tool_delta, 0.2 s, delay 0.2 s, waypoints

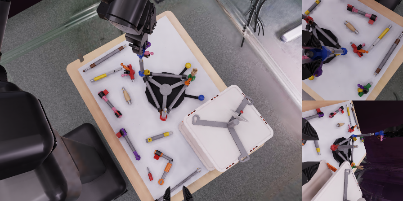R 80 830 -79, -3 46 89, 100 0 4, 39. L -38 819 401, 1 100 -2, 41 1 91, 17. Camera 1102, 0 97 25, 100 0 0

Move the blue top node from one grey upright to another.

R500500500500500500501 L498497503500500500483
